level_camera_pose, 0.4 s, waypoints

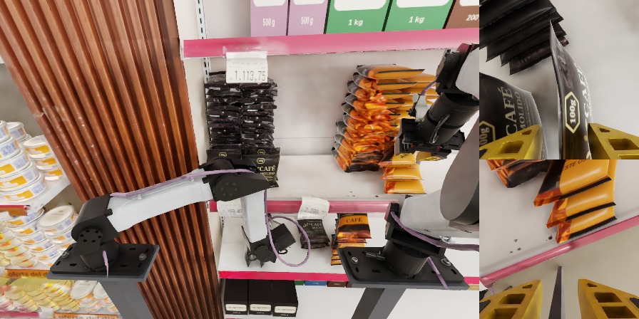R 398 253 429, 19 87 46, 92 0 -39, 26. L 70 693 528, 9 72 69, 91 22 -35, 32. Camera 801, -2 50 86, 100 4 0
R599563357519587546592500461026 L518673382509572569591522465032

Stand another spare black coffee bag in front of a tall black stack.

R600563357520587546592500461026 L517672381509571570591523465000
